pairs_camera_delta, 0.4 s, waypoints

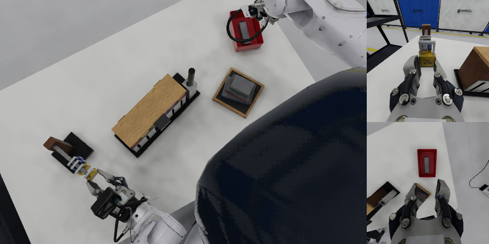R 205 -290 887, -6 -16 99, 99 -16 4, 42. L -235 148 892, -77 -61 18, 63 -76 14, 30. Camera 1023, 0 -19 -98

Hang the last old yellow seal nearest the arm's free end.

R: position x=+0 y=-1 z=+0 rotation rx=+0.3 ry=+0.2 rz=+0.1 grip=-1 | L: position x=-15 y=-5 z=+3 rotation rx=+0.1 ry=-0.2 rz=-0.6 grip=-30
